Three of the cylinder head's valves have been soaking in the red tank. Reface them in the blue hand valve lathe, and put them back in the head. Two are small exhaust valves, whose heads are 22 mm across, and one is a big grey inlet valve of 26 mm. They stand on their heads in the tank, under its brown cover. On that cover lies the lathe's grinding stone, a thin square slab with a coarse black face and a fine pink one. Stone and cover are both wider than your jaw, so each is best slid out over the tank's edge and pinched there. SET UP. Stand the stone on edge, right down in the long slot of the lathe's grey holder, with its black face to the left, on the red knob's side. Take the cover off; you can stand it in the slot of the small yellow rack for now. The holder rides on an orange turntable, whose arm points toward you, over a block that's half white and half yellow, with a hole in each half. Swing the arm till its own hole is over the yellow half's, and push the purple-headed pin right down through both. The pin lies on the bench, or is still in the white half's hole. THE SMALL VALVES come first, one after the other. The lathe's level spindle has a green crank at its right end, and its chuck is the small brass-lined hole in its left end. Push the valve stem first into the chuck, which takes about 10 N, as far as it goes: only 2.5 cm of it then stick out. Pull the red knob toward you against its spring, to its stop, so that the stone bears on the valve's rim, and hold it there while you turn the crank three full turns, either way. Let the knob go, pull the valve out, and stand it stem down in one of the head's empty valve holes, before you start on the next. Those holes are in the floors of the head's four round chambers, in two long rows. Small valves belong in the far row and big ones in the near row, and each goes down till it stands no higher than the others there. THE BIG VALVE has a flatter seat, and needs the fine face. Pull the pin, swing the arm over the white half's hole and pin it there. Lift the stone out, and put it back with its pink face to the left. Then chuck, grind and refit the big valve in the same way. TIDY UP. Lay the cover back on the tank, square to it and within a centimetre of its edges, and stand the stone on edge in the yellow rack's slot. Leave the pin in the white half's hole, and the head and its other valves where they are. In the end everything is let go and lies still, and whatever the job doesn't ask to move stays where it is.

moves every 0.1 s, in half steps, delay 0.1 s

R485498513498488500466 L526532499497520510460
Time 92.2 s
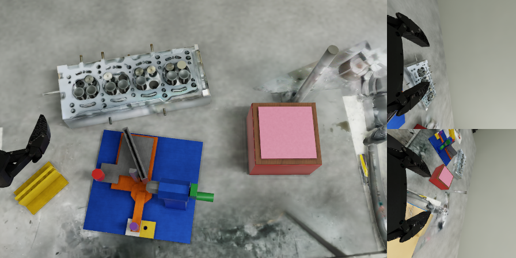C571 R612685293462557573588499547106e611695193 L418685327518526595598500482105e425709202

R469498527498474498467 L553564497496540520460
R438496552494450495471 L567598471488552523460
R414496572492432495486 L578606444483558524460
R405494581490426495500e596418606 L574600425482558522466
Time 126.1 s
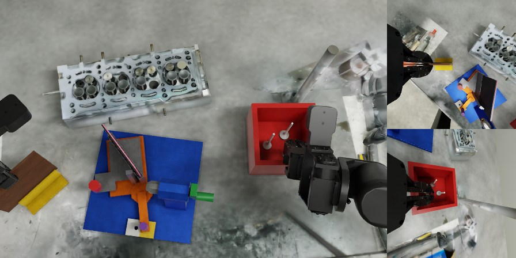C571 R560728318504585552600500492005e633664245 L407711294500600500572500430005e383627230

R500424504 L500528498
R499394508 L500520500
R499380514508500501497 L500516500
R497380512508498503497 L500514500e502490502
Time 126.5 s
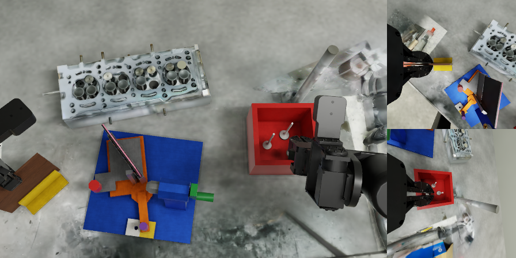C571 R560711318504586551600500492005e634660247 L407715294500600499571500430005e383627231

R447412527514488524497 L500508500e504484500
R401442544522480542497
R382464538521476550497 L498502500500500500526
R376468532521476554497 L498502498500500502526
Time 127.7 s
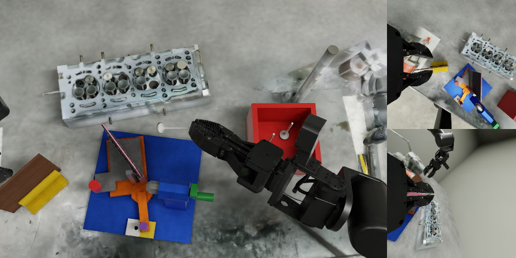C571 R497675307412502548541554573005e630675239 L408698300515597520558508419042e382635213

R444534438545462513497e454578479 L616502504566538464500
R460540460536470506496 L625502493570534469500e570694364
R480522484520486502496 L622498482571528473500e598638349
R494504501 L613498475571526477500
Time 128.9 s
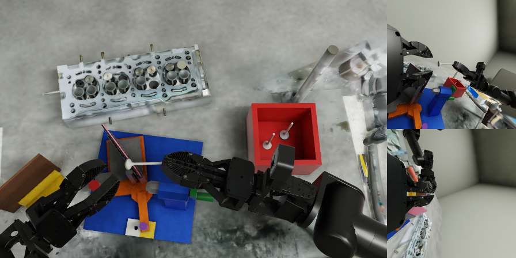C571 R488681297404486526520534592005e623687236 L465691295573500568533587465042e414692170

L506498505
hold
hold
hold
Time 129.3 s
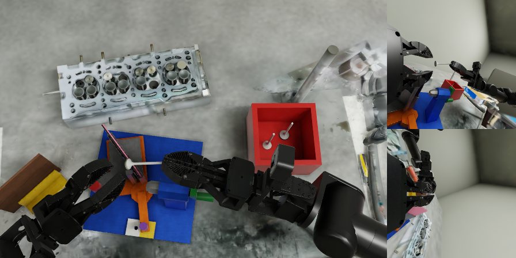C571 R488681297404486526520534592005e623687236 L466691296574498568534588466042e414694173

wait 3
L514494505
L527490511
L535486514
L537488514500498500500
L523492508
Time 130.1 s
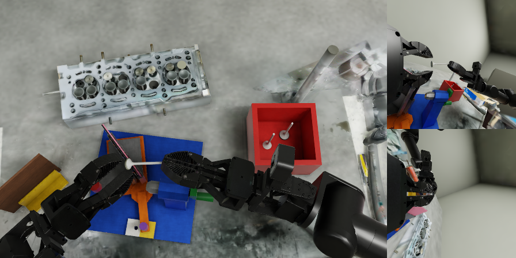C571 R488681297404486526520534592005e623687236 L472690299573498568533588466042e415696174

L508494501
L500498500500500500460
L500500500500500500460
L500500500500500500468
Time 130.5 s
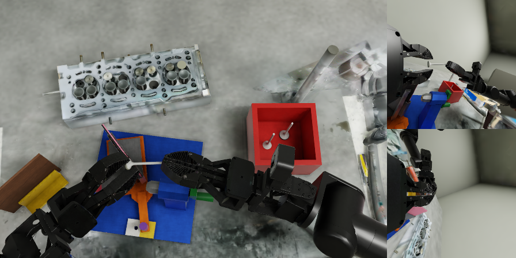C571 R488681297404486526520534592005e623687236 L473689299573498568534588467022e416697175

L500498500500500500479
L500498500500500500479
L500500500500500500479
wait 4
R500500500500500500522
R500500500498500500522
R500500500498500500518
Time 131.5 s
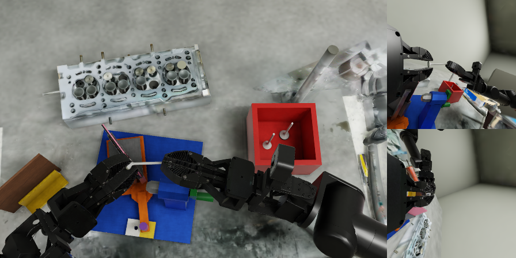C571 R488681297404486526520534592019e623687236 L473689299573498568534588466022e416697175

R500500500500500500507
hold
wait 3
R519504496
R533506491
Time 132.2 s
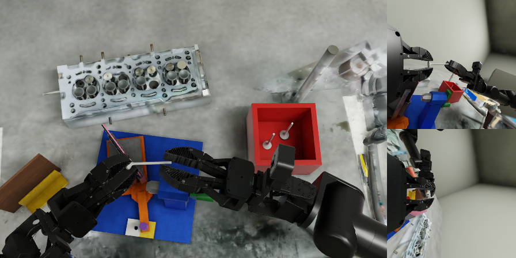C571 R489680296404485526520534592025e625684235 L473689299573498568534588466022e416697175

R555516473505500492500
R569522457511498487500
R554554439530496467509 L488514495501500506490
R538584427543496450509 L477526492503502512490
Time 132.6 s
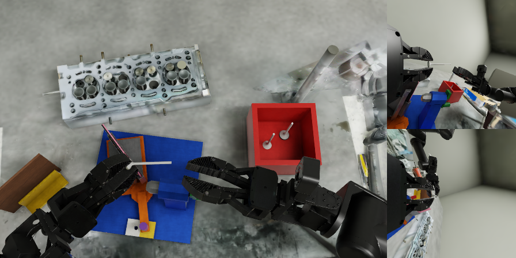C571 R501686289403495524522519596027e634672231 L473689299573498568532589467022e415696174

R539600452544498444507 L451554483504502522490
R544612482540502444500 L434574477507504533490e478480496
R548610501540504440500e514450499 L424586476507504535490
R548600503539502438500 L424584476507502535490
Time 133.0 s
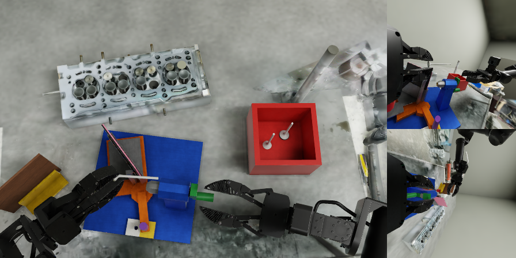C571 R510709284408528529522476595033e639658231 L462703294575510566512595471022e412694174

R538574504533500449500 L439572488505502529490
R530558501528498459500 L454558499504502521490e480492514
R514532497514500477500 L480538520503500510490e483500524
R501506494 L501528532
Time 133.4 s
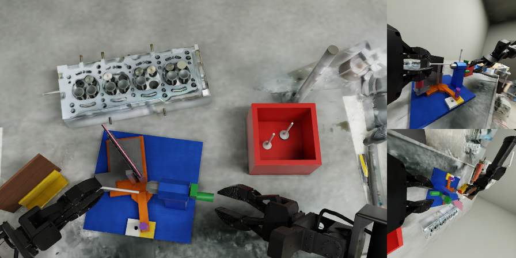C571 R517722285420548536511453587033e640655231 L452715294573520566497597474022e410693176

R498498496 L514514522
R498500498 L513504507
L508500501
L504500498
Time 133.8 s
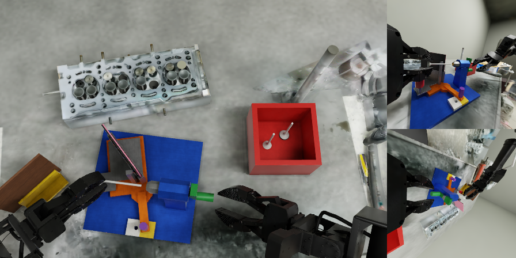C571 R516721285420548537512453587033e640655231 L454717296573520566497597475022e409694179

hold
hold
R485510507
R468520515 L502502498
R462522522 L508500499
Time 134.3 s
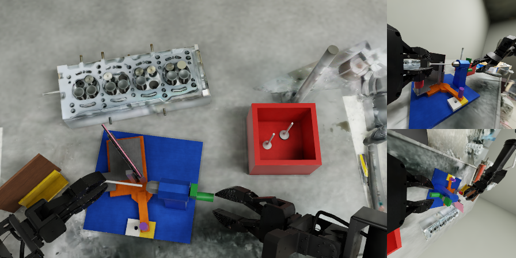C571 R513724285420548536511453588033e638661230 L454717296573520566497597475022e410694179

R462522522 L512500497
R478512514 L516500498
R493502507 L516502498
R502502504 L517502496
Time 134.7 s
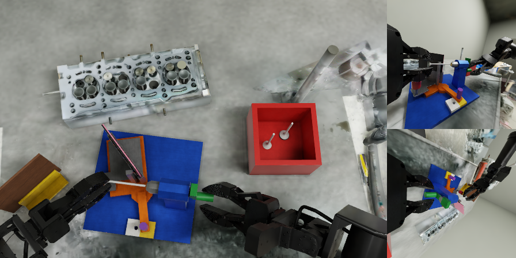C571 R508726287420548536511453587033e634673229 L457717296573520566497597475022e411695178

R502502504 L515502495
L510500497
L504500498
hold
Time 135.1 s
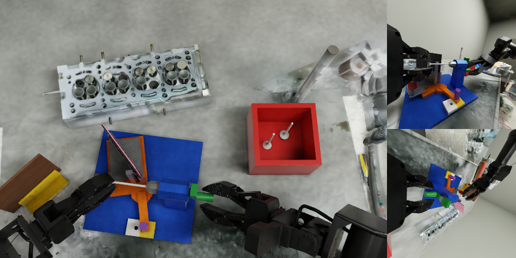C571 R508726288420548536511453587033e634673229 L459717296573520566497597475022e412695177

hold
hold
R500500500500500500467 L512500497
R500500500500500500467 L522500496
R500500500500500500477 L525500494
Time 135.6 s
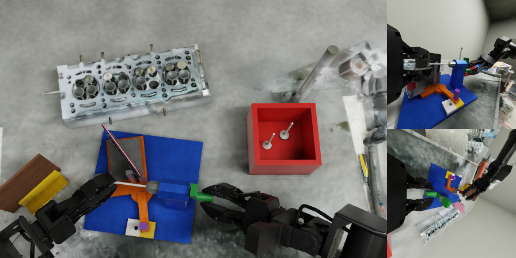C571 R508726288420548536511453587019e634673229 L461717296573520566497597475022e413696177

R500500500500500500482 L523500494
R500500500500500500482 L521500496
R500500500500500500482 L521500496
L522500496
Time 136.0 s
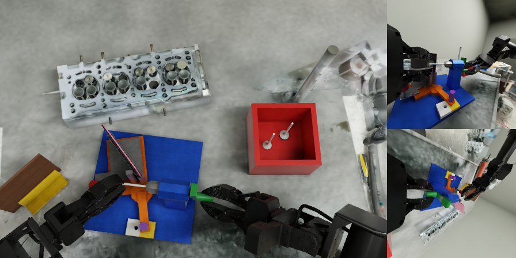C571 R508726288420548536511453587019e634673229 L465717295573520566497597474022e416697176

L527500495
L531500495
L533500495
L527500495e529514495
